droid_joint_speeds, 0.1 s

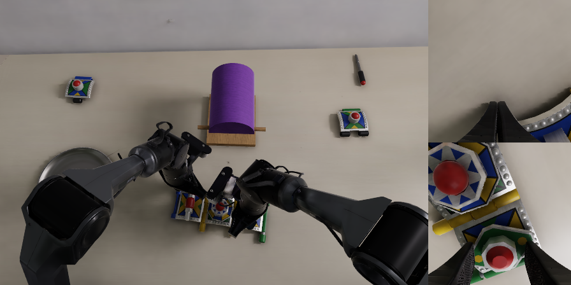R joints 41 109 -61 -1 47 -8, 221 -62 45, 0 0 -100, 83 -56 1, 45. L joints -33 117 -67 -3 46 7, 296 107 17, -1 0 -100, -62 -78 1, 0. Camera 10 -1 872, 43 3 -90, 1 -100 -3

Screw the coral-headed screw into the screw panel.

[0.00, 0.00, -0.01, 0.00, 0.02, -1.96, 0.54, 0.00, 0.00, 0.00, 0.00, 0.00, 0.00, 1.00]
